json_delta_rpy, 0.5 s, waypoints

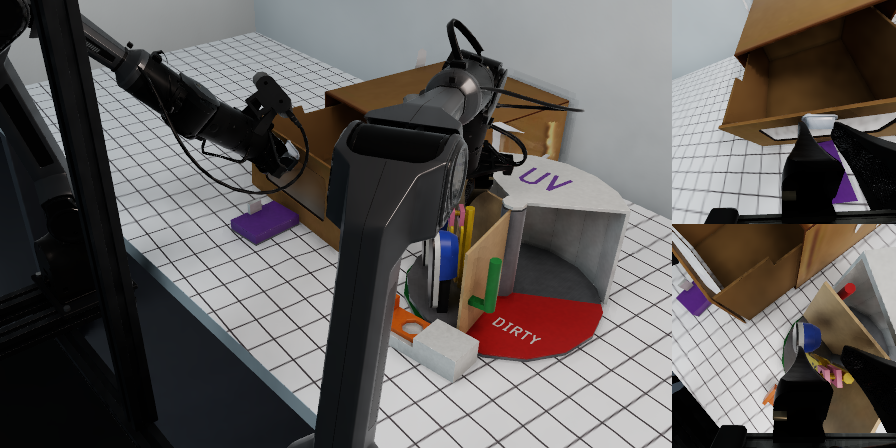R 411 -11 154, 27 34 -90, 77 -64 -1, 47. L 330 275 123, 77 17 -62, -4 -95 -31, 32. Camera -207 -587 626, 51 68 -53, 80 -60 0

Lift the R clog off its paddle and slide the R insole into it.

{"right": {"position": {"x": -3.5, "y": 7.5, "z": -4.5}, "rotation": {"roll": -0.4, "pitch": -0.3, "yaw": 1.8}, "grip": 0.48}, "left": {"position": {"x": -2.4, "y": -0.3, "z": -0.1}, "rotation": {"roll": 0.0, "pitch": -0.1, "yaw": 0.0}, "grip": 0.00}}
